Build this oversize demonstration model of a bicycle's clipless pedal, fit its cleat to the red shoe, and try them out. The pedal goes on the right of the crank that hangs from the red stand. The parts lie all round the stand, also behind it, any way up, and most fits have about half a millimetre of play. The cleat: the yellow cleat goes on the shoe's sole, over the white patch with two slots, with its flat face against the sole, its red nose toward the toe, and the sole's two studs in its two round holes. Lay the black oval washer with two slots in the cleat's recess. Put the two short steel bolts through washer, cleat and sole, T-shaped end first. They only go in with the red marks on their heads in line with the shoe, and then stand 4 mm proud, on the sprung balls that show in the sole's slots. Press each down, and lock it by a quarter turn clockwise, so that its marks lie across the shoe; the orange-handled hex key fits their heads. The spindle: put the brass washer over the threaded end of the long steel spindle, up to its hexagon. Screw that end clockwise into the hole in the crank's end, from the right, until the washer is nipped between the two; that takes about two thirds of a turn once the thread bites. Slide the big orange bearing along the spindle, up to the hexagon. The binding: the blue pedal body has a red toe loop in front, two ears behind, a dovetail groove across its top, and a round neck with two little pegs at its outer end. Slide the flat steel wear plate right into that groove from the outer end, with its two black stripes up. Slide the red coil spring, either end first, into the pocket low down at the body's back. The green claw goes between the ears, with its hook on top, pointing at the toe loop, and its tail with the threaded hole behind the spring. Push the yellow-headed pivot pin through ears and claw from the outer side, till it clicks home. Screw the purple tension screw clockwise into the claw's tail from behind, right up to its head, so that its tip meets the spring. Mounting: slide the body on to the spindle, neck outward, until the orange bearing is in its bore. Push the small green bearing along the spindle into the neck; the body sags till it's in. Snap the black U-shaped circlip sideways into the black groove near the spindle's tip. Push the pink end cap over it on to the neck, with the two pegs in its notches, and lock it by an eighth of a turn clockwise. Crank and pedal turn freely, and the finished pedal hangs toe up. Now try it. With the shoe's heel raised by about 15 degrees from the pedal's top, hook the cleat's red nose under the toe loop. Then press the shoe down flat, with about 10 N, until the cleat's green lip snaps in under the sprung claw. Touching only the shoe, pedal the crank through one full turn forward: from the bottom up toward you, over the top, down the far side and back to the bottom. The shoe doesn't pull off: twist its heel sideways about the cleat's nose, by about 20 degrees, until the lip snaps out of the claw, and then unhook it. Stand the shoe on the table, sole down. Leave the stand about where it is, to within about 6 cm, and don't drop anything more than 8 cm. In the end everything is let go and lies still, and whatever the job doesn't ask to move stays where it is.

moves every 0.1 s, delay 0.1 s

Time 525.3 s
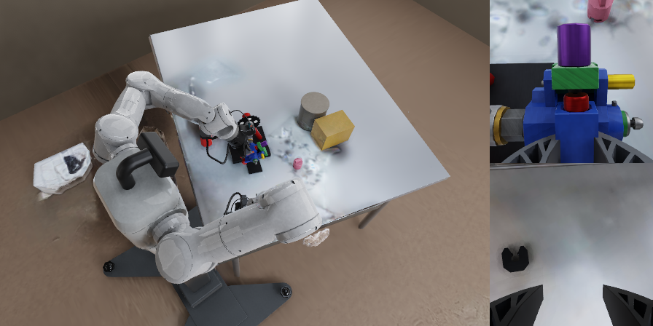C560 R489788356465591521488474596045e519655313 L501770421544589511524501403025e403716451

R496502493494496497500
R497502493495496497500
R497502494496497497500
R497501495496498498500
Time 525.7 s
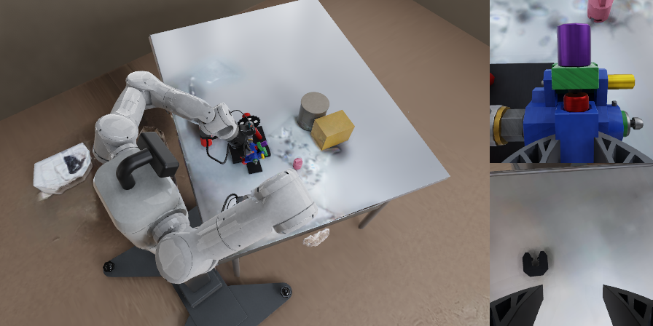C560 R488789352468594512482482597045e517654317 L501770421544589511524501403025e403716451

R498501496496498498500
R499501496496498498500
R498501496497498498500
R498501497497498498500
